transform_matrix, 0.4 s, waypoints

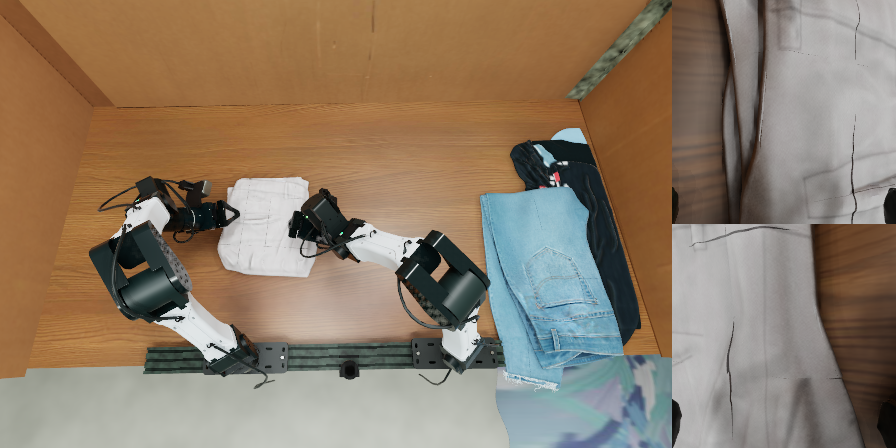R 327 106 38, 38 49 -78, -4 -84 -54, 88. L 362 331 40, 34 -50 -79, -4 -85 52, 88. Camera 11 27 912, 35 0 -94, -2 -100 -1
right matrix: 0.923 -0.042 0.383 0.327 -0.241 -0.839 0.489 0.106 0.301 -0.543 -0.784 0.038; gripper: 0.088
left matrix: 0.939 -0.041 0.342 0.362 0.146 -0.852 -0.504 0.331 0.312 0.523 -0.793 0.040; gripper: 0.088

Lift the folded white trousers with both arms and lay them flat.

right matrix: 0.919 -0.061 0.390 0.323 -0.250 -0.854 0.456 0.096 0.305 -0.517 -0.800 0.016; gripper: 0.066
left matrix: 0.945 -0.042 0.325 0.354 0.139 -0.847 -0.512 0.327 0.297 0.529 -0.795 0.019; gripper: 0.066
